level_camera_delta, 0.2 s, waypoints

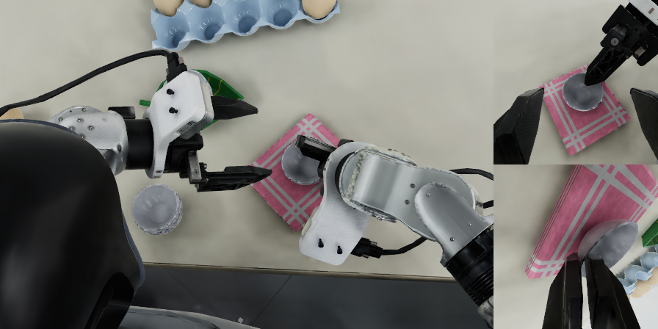R -81 698 295, -38 80 46, -82 -52 25, 4. L -146 616 294, 84 51 18, 21 -1 -98, 67. Camera 727, -22 89 39, 97 24 0

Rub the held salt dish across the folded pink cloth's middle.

R483503498499500499496 L500500500500500500501
